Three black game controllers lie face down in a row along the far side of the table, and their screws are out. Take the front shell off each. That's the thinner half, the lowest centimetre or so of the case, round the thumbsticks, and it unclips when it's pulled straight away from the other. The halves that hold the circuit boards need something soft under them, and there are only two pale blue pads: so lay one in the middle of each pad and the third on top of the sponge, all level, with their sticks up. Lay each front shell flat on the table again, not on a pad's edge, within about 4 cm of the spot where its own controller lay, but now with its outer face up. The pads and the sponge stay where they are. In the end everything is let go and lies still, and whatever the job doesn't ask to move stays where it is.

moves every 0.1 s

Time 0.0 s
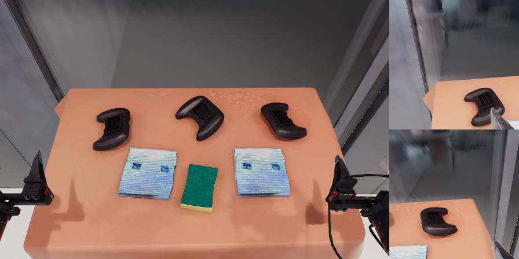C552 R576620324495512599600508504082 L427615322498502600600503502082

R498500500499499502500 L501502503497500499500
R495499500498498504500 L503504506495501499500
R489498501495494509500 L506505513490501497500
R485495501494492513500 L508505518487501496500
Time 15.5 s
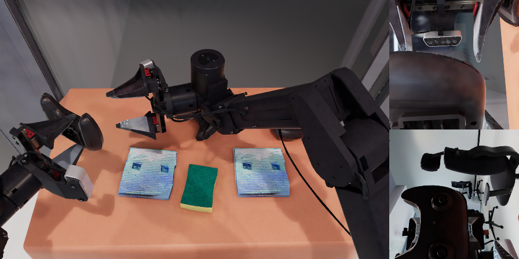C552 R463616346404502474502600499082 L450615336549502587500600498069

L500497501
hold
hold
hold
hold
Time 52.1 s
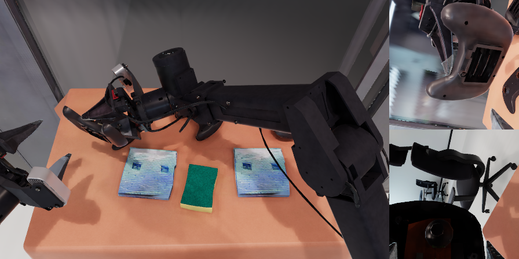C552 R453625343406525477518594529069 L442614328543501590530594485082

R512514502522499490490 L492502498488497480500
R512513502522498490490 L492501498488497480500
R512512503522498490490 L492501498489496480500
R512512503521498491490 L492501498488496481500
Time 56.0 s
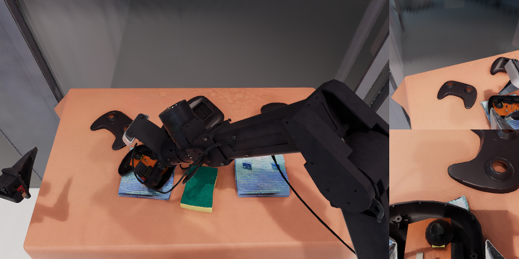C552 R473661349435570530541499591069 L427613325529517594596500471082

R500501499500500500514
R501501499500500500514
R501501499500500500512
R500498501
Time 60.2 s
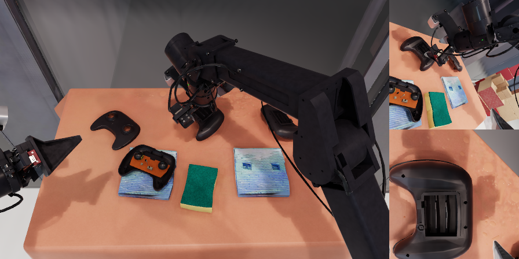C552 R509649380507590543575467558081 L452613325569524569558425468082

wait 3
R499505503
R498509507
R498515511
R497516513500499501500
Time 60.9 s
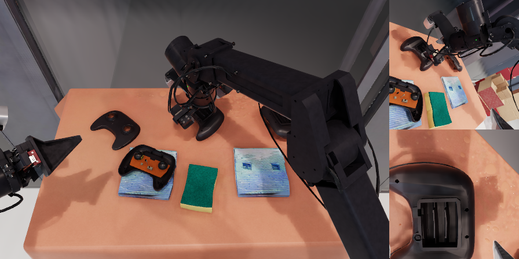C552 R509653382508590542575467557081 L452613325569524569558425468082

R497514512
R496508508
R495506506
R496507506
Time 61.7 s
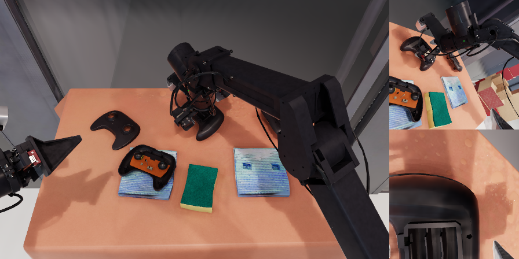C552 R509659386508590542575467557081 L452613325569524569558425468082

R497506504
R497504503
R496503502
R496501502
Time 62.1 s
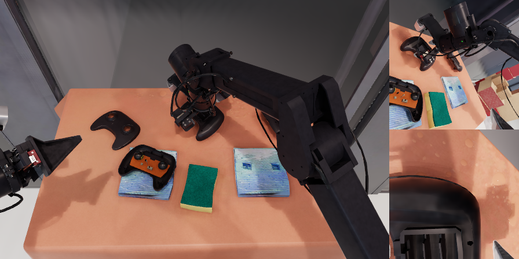C552 R509661387508590542575467557081 L452613325569524569558425468082

R496500501
R497500501
R497500501
R497500501
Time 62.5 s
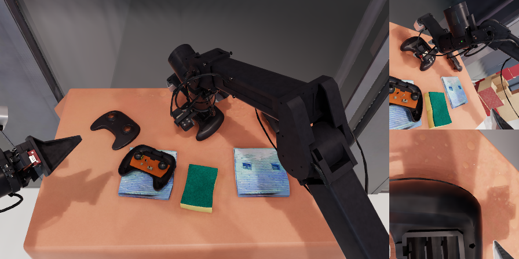C552 R509661387507590542575468558081 L452613325569524569558425468082

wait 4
R500499500
R499498499
R499498499500500500495
R499498499500500500495
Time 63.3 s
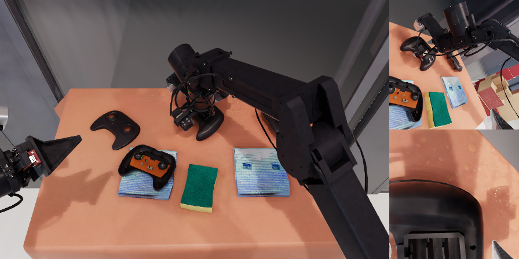C552 R508661387506590542575468558080 L452613325569524569558425468082

hold
hold
hold
hold
R500499500500500500460
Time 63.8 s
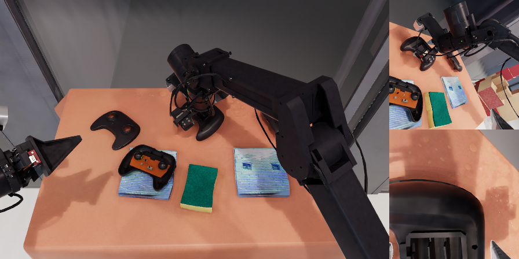C552 R508661387506590542575468558073 L452613325569524569558425468082

R501499500500500500460
R501499500500500500460
R501499500500500500460
R501499500500500500460
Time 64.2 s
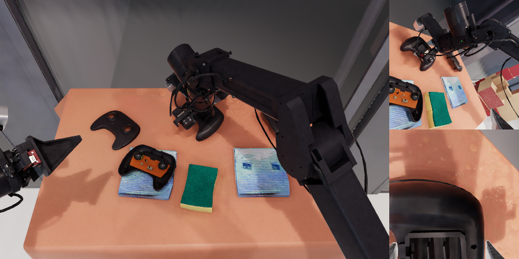C552 R508661387506590542575468558069 L452613325569524569558425468082

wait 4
R501494500
R501488500
R502476499502499500490
R503466498503497501490
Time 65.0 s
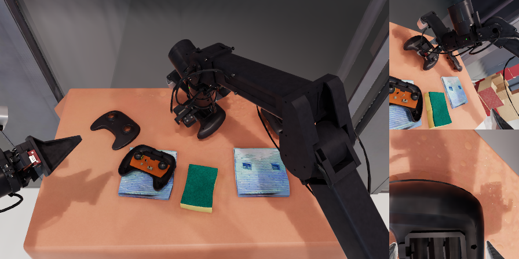C552 R509656386506590542574468559069 L452613325569524569558425468082

R509469497508492502490
R515478495510488503490
R516483498514485503490
R516481501517484504490
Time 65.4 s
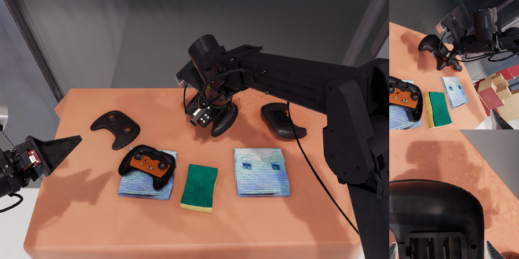C552 R517648382497586552566463565069 L452613325569524569558425468082

R514479500519483504490
R513479499519483504490
R513478498519483503490
R513478497520483502490
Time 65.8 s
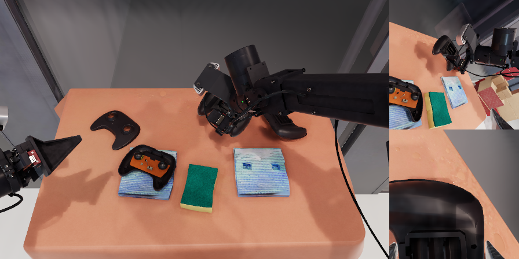C552 R524642379481574565554452569069 L452613325569524569558425468082

R514477495520483502490 L507501502498502499500
R514477493520483501490 L514501504496504498500
R511478493518485501490 L524499508495506497500
R509480493517487501490 L532497512494507496500
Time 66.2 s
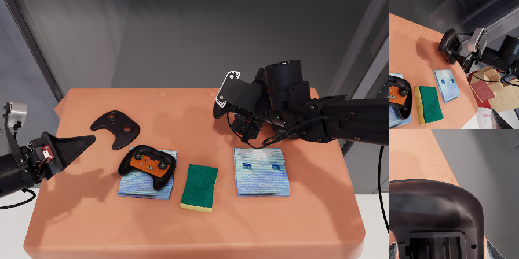C552 R532636374468559574542439567069 L460614326575526561553421469082

R506482494515488501490 L531497512495507495500
R507483494514489500490 L531497512495506495500
R507483492514489500490 L533496513494507495500
R508483491514489500490 L535495513494508495500
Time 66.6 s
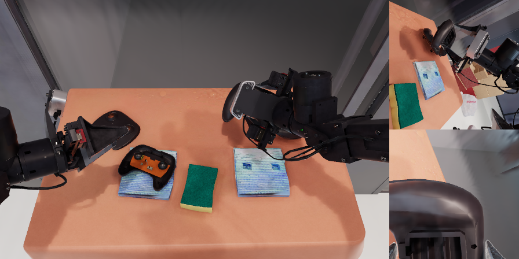C552 R536632370458548577534430562069 L473614330583526549543415471082

R508484490515489499490 L535496513494508494500
R508484489515489499490 L536497512493508494500
R507484488515489499490 L536496512493508494500
R507483488515489499490 L536496512494509494500
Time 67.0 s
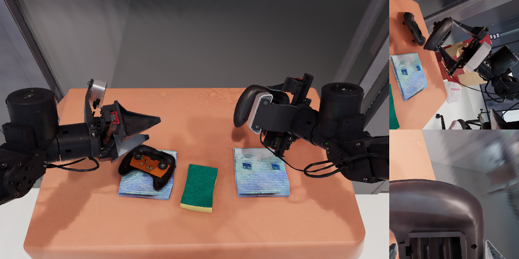C552 R540628366450538578527421556069 L485615334589524538535410475082

R507484487515489499490 L537496511494510494500
R507484486515490498490 L537496510493510494500
R506485485514490498490 L537495510493510493500
R506485484514489498490 L537496510493509493500
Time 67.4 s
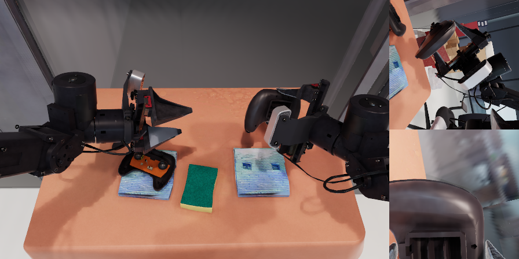C552 R545624359441526577519412544069 L501615339596519522524405481082

R506486483514489497490 L537496510493509494500
R506487482515490497490 L537496509493510494500
R506487482515490497490 L536496509493510494500
R506487482515490497490 L536497509493510494500
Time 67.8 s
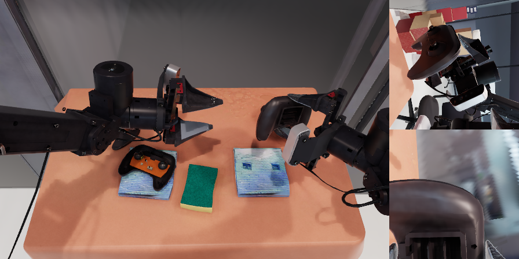C552 R549620352434516573512406532069 L515615344599513507514402487082

R505487481515490496490 L536496509493510494500
R505489480514490496490 L536496509492510494500
R504491482513491496490 L533496508493509494500
R502493487509493497490 L522497505495506496500
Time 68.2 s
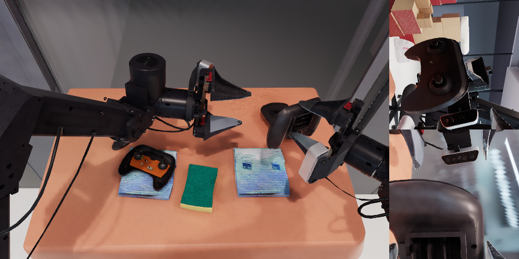C552 R551617346427508568506402518069 L528615347600506494506400495082

R502494488509493498490 L518496502496504497500
R503495488509494498490 L517495500497504497500
R502495488508494497490 L517497499498504497500
R502496490507495498490 L514497499498503498500
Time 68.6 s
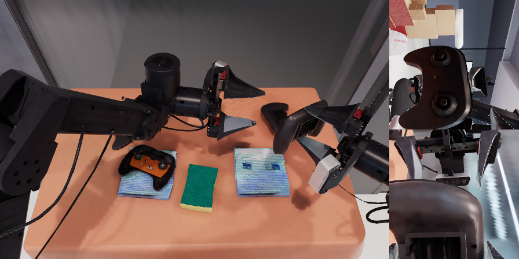C552 R553615341423503563503400509069 L535615348599503489503400499082

R501497492505496498490 L511496501498502498500
R501498494504497499490 L509496500
R501499496503498499490 L505497500
R501500496503498499490 L505497499
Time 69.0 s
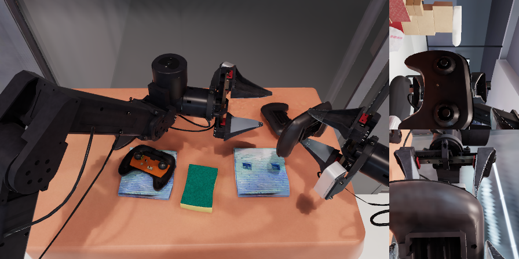C552 R553614339421501561502400504069 L538615347599502487502400501082

R501499495503497499490 L506497498500500499500
R501499494504497499490 L507497497
R501499495503498499490 L506497498
R500500498 L503496501
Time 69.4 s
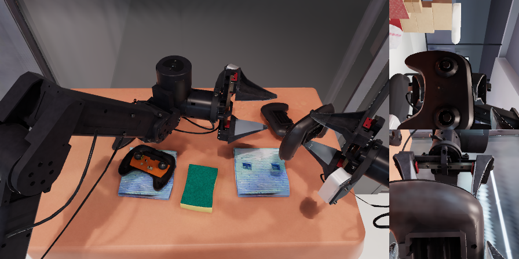C552 R554613337419500559500400501069 L539615345599501485501400502082

L501497502
L501497503
L501497503
L501497503
L501497503
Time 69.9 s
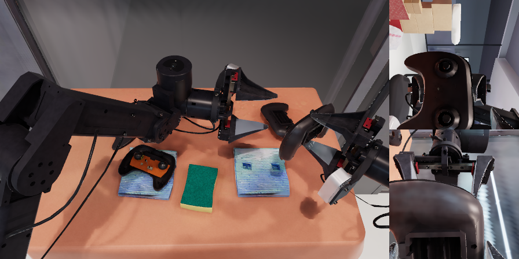C552 R554613337419500559500400500069 L540615346599501486501400502082

L500498502
L500498501
hold
hold
L507498498
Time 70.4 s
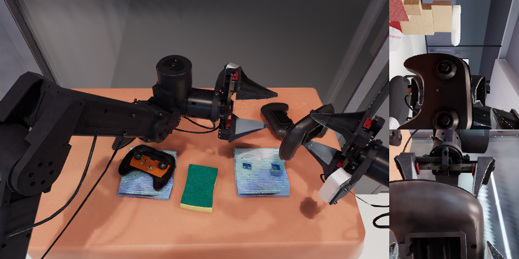C552 R554613337419500559500400500069 L540615346599501487501400501082

L513498497501501499500
L522499494
L524502493
L523502494
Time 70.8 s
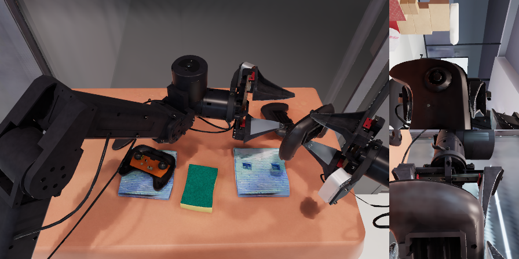C552 R554613337419500559500400500069 L548613344599500485500400500082

L514502497499500500500
L510503498
L509503497
L511501495
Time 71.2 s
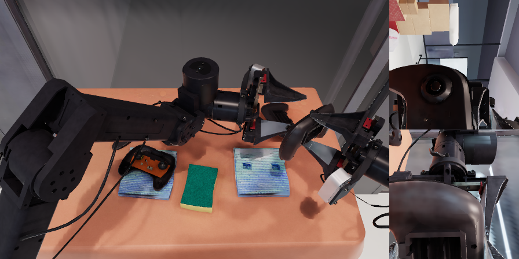C552 R554613337419500559500400500069 L552613343599499485499400500082

L510502496
L508503498
L505504499
L505503498
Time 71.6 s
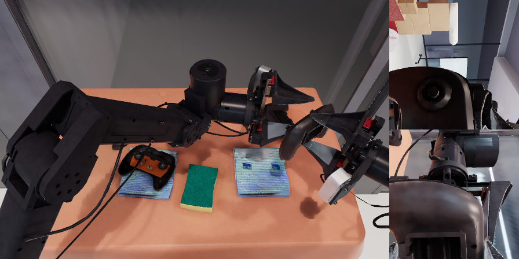C552 R554613337419500559500400500069 L555613342599499485499400500082

L506502497
L506503497
L504504498
L502504500
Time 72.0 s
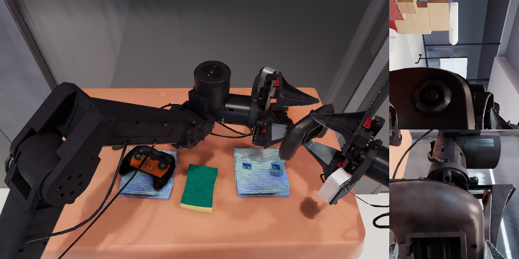C552 R554613337419500559500400500069 L557613341599499485499400500082

L501503500
L500503500
L500502500
L500502500
L500502500
hold
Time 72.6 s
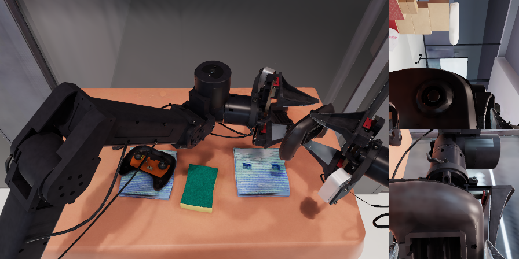C552 R554613337419500559500400500069 L557613341599500485500400501082

hold
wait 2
L500501500501500500460
L500500500501500500460
L500500499500500500460
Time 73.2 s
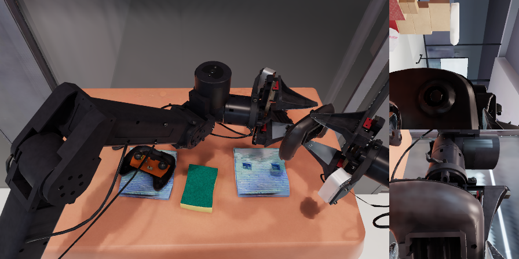C552 R554613337419500559500400500069 L557614341599500485500400500068

L500500499500500500460
L500500500500500500460
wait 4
L499500502
L497501504
L496500506
L495500508
L495501507
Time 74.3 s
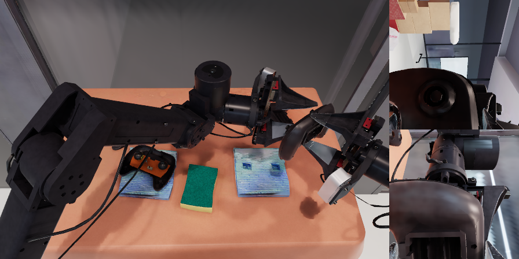C552 R554613337419500559500400500069 L557614341599500485500400500068

L495501507
L496500507
L496500507
L496501507
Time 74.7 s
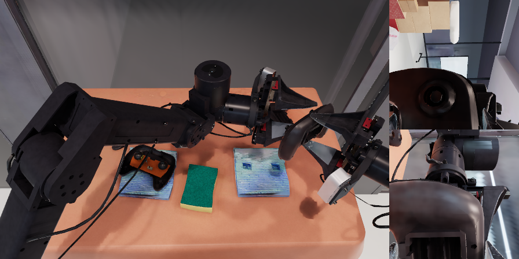C552 R554613337419500559500400500069 L557614341599500484500400500068

L496500507
L496500506
L497500506
L497500506
L495500509
